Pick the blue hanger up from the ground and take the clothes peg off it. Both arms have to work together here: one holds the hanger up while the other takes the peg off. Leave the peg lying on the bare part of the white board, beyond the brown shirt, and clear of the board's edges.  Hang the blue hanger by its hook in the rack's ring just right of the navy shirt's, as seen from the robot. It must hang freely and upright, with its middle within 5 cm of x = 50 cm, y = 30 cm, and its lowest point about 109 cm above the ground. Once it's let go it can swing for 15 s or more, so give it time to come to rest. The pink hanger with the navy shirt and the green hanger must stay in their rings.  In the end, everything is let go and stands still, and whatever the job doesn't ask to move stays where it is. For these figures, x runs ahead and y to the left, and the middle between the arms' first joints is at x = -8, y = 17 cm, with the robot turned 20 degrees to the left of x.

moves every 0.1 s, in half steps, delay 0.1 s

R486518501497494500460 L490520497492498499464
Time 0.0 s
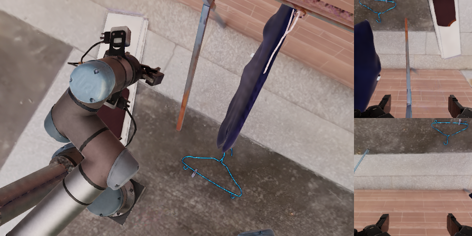C579 R636726240527587542414503550088 L478726332524587543412500547087

R472534503493488497460 L483540493485498496464
R445566505489476495460 L466578487471496494464
R424592508484468492490 L454612484459494490490
R398622509479456491460 L447628481453494490477
R379642511475448489465 L443634479450492489492
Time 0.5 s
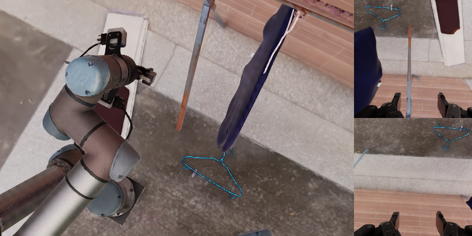C579 R630732240525588541410506543053 L474734330525590535411507546055

R366658513472442488477 L443636479449492487500
R359668513469440488477 L443634479449492487500
R355672514467438489487 L442634478449492487500
R352674513466438490500 L444634477449492487500
R351676512464438491500 L444634477449490487500
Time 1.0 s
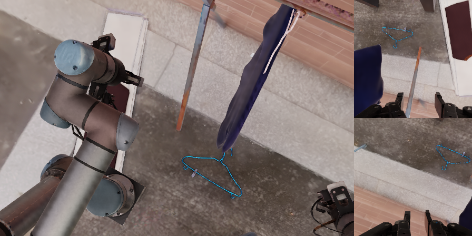C579 R611756242519592534402516513024 L466754327529595511411523538051

R351676512464438491500 L445634475449490487500
R353678512463438493500 L445632475449490487500
R353680512463438493500 L448632476449490487500
R354680509465438493500 L448632476449490487500
R355680508465438493500 L450634475449488487500
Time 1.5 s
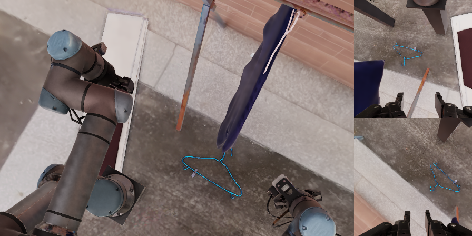C579 R589782245514597521404519478025 L458774324535593488411537526051

R356682505467438492500 L450634475448488486500
R356682503470436492500 L451634474448486486500
R358684501473436490500 L453634472448486486500
R358684499476436490500 L453634472449486485500
R362686496479436488500 L455634471449486485500
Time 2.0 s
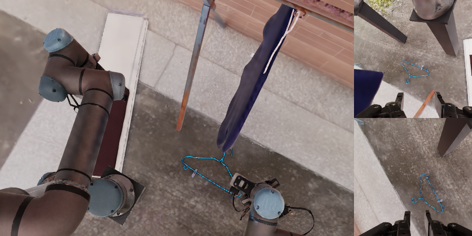C579 R565812247513599509419516443025 L449796320543583465413549507051

R364686492482436488500 L455634471449484485500
R366688488485436486500 L456634473447484484500
R368688484488436487500 L456632473447484484500
R368690482489436485500 L457632474448484483500
R372692479491438484500 L457632474448482483500
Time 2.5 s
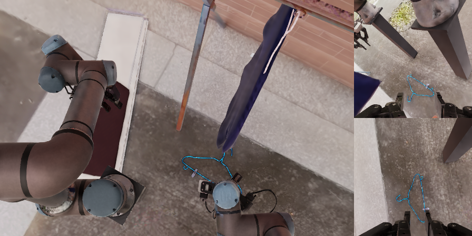C579 R547837246517598505441514421025 L443814317552569449417554488051

R373694478494440485500 L458632473448482483500
R376694479494440485500 L458634473448482483500
R382698479495444486500 L458634473448482483500
R384700480495444486500 L460634475448484483500
R392704484493448487500 L457634474449484485500
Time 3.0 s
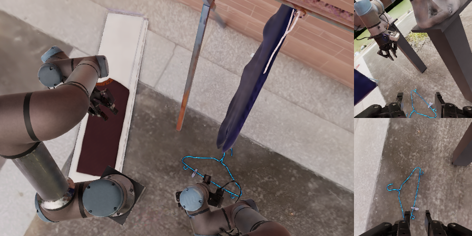C579 R528865244522597507469514406025 L437834313562549438424555466051

R397708488493452487500 L457632474449484485500
R409712497491456487500 L457632474449484485500
R418716503491460487500 L457632474448484483500
R437720516489466488500 L457634474448484483500
R453722527488470487500 L456634473448486483500
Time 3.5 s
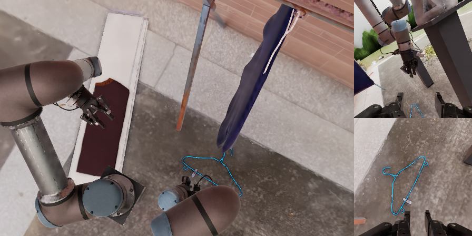C579 R512899243527596510496511401025 L430855309571524434432548444051

R478722545488476487500 L456634473448486483500
R498718558488482484500 L456634473448486483500
R525710576490490483500 L456634473448486483500
R548702591490496480500 L456634473448486483500
R571690602492502479500 L456632473448486483500
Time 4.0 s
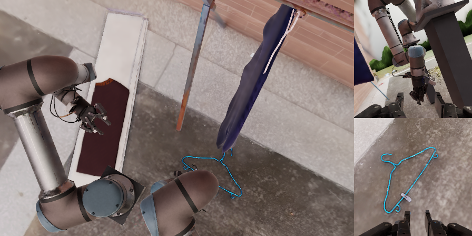C579 R510928251533594508506506400025 L424873306577502436440538429051

R584682610494506477500 L456632473448486483500
R601670617494510475500 L455632471448486483500
R611660620496512474500 L455632471448486483500
R610644615497512475500 L455638471446486483500
R606630609495512476500 L452642471444486481500
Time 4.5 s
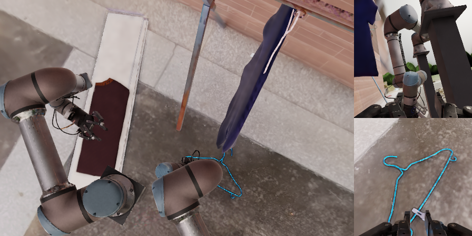C579 R522955268544590503504502400025 L417893302580479444448522417051

R590608590496510481500 L457630472448488483500
R577590575497510482500 L461616474454488484500
R557566555498506487500 L472590478465492489500
R543548538499504491500 L480566482474494492500
R528530525498502494500 L487542489484496495500
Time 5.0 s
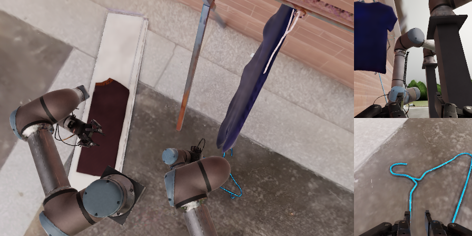C579 R534971281553585500499501400025 L411911299581460457455504411051

R517518513 L493524493490498497500
R511510505 L496512495
R506506501 L498506497
R504504499 L500504497
R503502498
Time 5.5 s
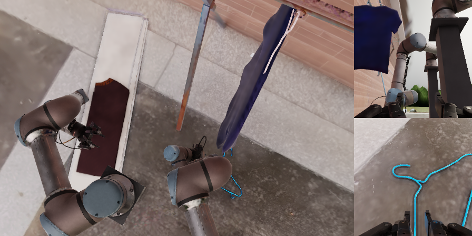C579 R537973284554584499498500400025 L410915298581456461456500410051

R502502499
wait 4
R501532502
R505566504501502502500
R506578505
R508582504
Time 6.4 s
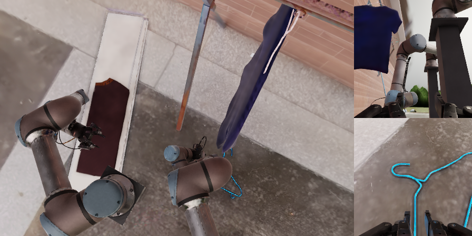C579 R538978284554584499498500400025 L410916298581456461456500410051

R507566503
R506552501
R503536500
R503524500
R500514500
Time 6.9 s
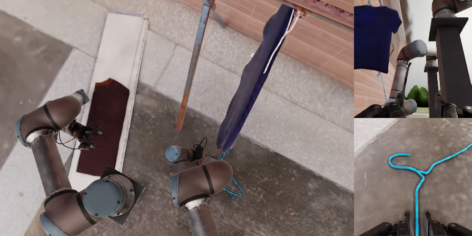C579 R539986284554584499497500400025 L410916298581456461456500410051

R500508500
R500504500
hold
hold
hold
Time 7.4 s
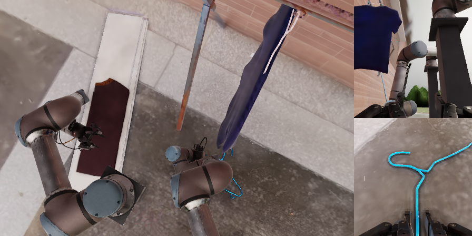C579 R539988284554584499497500400025 L410916298581456461456500410051

hold
R500502500500502500476
R498504501500502500476
R498504501500502500476
hold
R500502500500500500489
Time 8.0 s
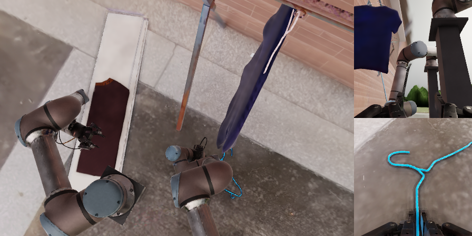C579 R539988284554584498496500400008 L410916298581456461456500410051

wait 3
R500490500 L503500498
R500480500 L508498497
R499454498 L515498494
R494428502 L523496488
R456414497500488510497 L533494484
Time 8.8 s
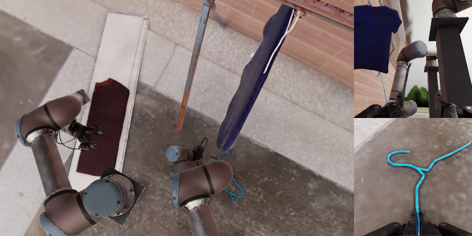C579 R539986283554584498496500400004 L410915298581456461456500410051

R419410487500478520497 L540494481
R373408481497468530497 L546494479
R339406478496462535497 L550492477
R328386491492466530497 L551492478
R328368504490474524497 L552492477
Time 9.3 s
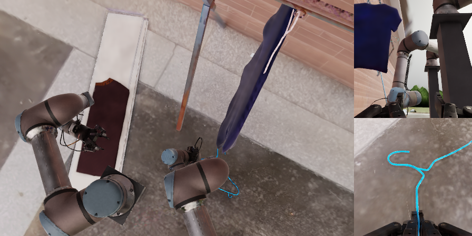C579 R523973281543590503510499400004 L417914295581456461456500410051

R346344525487488512497 L552492477
R363328540486500501497 L551492475
R371318546486508495497 L551492475
R375312549487510492497 L551492475
R371308546490508493497 L551492475
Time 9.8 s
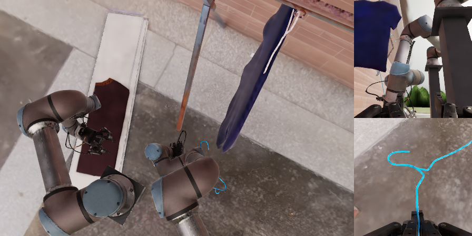C579 R504952285539592499514493401004 L424913292581456461456500410051

R367308542492506496497 L551492475
R371306536492506496497 L551492475
R375302536493506497497 L551492475
R386312533495508496497 L552492477
R396322531496508495497 L552492477
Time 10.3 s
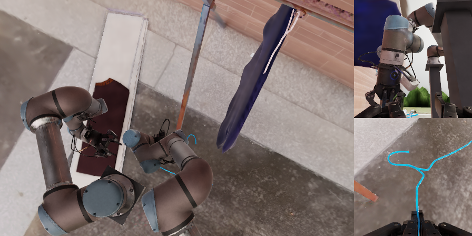C579 R485925291542591492509487401004 L432912288581456461456500410051

R412350524499506496497 L557492473
R425372519 L563490472
R445404513 L559492472
R457428509 L551492475
R472452505 L534494483
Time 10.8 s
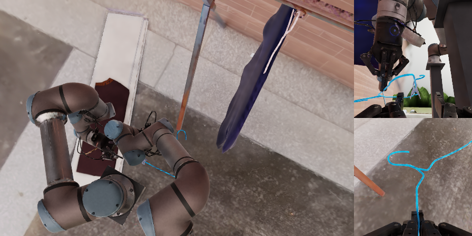C579 R472903294543590490506486401004 L441911284581456461456500410051

R482470503 L522496489
R490480503 L513498493
R494488502 L506498495
R495490504 L503500498
R495492504
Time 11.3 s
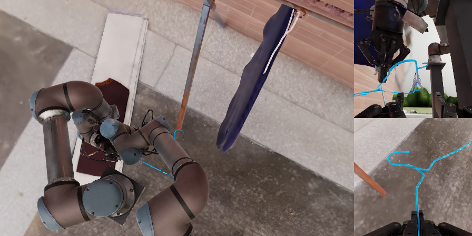C579 R470900294544589490506486401004 L444910283581456461456500410051

R497492502
R497494502
hold
hold
hold
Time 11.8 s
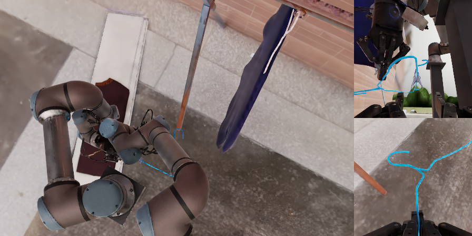C579 R470899295543590491506487401004 L444910283581456461456500410051

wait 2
L525486487
L551470475
L575456463
L590448457500498497500
L588448458
L581454461
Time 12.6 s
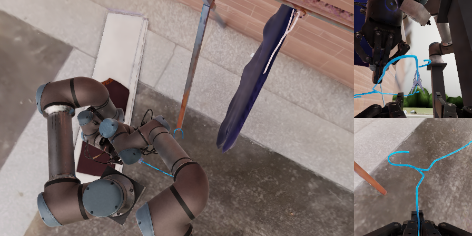C579 R470899295543590491506487401004 L453905278581456461457500410051

L562464470
L546472479
L529482486
L517488493
L509494496
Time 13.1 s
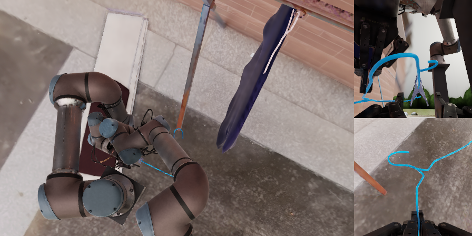C579 R470899295543590491506487401004 L461901274581455461457500410051

L504496499
hold
hold
hold
hold
L500500500500500500460
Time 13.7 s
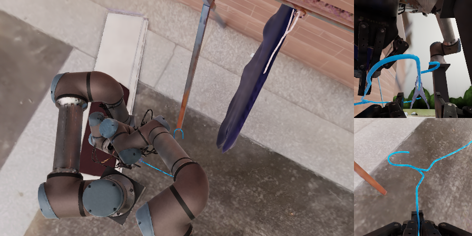C579 R470899295543590491506487401004 L461900274581455461457500410051

L502502499500500500460
L502502499500500500460
hold
L502502499500500500461
L500502497500500500475
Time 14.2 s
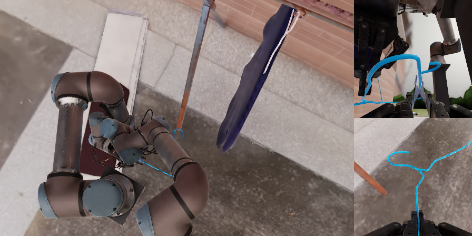C579 R470899295543590491506487401004 L462900274581455461457501410021

L500502497500500500483
L500502497498500501483
L499500498500500500483
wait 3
R500498500 L500504500
R500496500 L500510500
R502490499 L500520500
R502486499 L500528500
R500480500 L498532501
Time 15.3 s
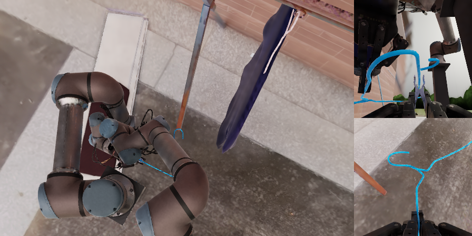C579 R470899295544590490506486401004 L462902274581455461457500410017

R498472501 L498536501
R519474492 L488532511501506502490
R540476484 L477528519504510502490
R575480468 L451528538512520506490
R606484456504500502497 L428532554519530509490
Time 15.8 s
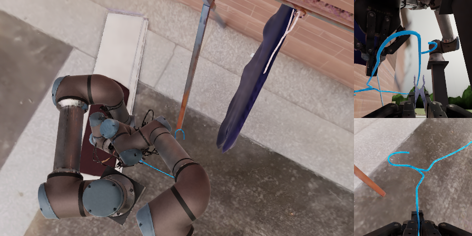C579 R472896293544589490506486401004 L460906275580456460455501411017

R603524468521490509497 L396540585528542515490
R592564483540478518497 L371550608537550520490
R572604505559470524497 L351558625541556530490
R560630518570464528497 L336564635543560536490
R564632513576458527497 L333568645542558548490
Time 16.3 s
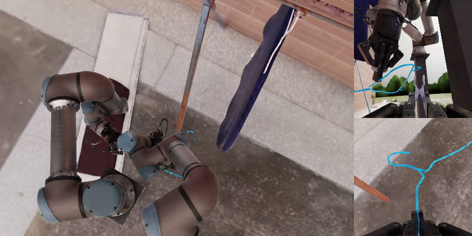C579 R485903290538592506514500401004 L445913286572469438437508423017

R575626505580456526497 L335568651543556556490
R593608489584452521497 L344568657541552567490
R613594475586448517497 L354568660539546575490
R633578458591444513497 L369566664535536583490
R651566443593442509497 L381566667534528589490
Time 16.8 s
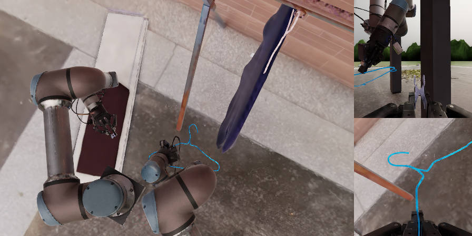C579 R494920292522587544531537412004 L422923308554503416416500446017

R671552433597440504497 L398566673531514591490
R689540423602440501497 L410566676531504594490
R700516422609444498497 L430564679531488591490
R706494423615450498497 L443562681530476589490
R706456433620458499497 L461562681531460581490
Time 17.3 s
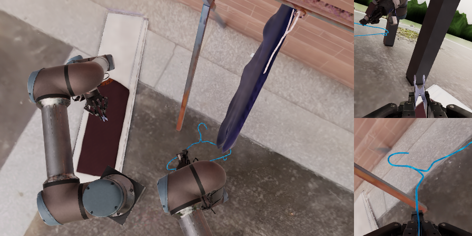C579 R513929288504565576545566440004 L407934332538538416420469449017

R702422441624466501497 L472560683532448575490
R688376456616478503497 L483560682534438567490
R670342469605488506497 L492558683535430559490
R641320480582496505497 L499556683537426552490
R622310491561498506497 L505556681538422546490
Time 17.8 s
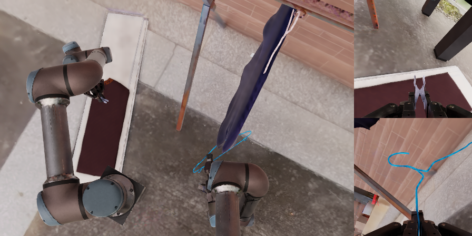C579 R542917284489514598546588492004 L403944358538566435452453426017

R606302500542500504497 L510558681539420541490
R597296504530500503497 L513558678540418538490
R587288504524500502497 L516558676540416535490
R578284503523498501497 L518556675541416532490
R570280498522496499497 L519554674542416531490
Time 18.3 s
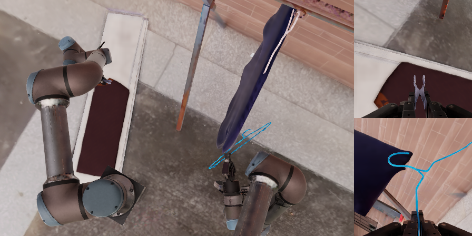C579 R558888284489491599544589513004 L403953385541585467498465406017

R563278499522496499497 L521554672544416530490
R554276496520494498497 L520556671543416528490
R546274496521492495497 L519558669543416528490
R535274497520490493497 L514572635535432521490
R528272497516490491497 L512584602526450516490
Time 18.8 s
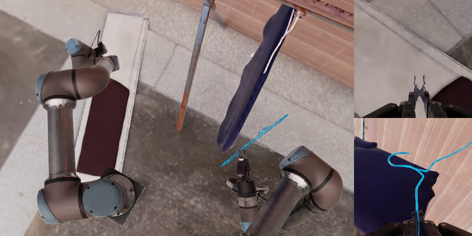C579 R567855284486480597544586524004 L406962411532595504543489410017

R519272499512488489497 L508586563517468510490
R511272502511488487497 L507582534509482506490
R502272503507488485497 L506566518505492504490
R496272505505488484497 L503552508
R492272506504488482497 L504534502
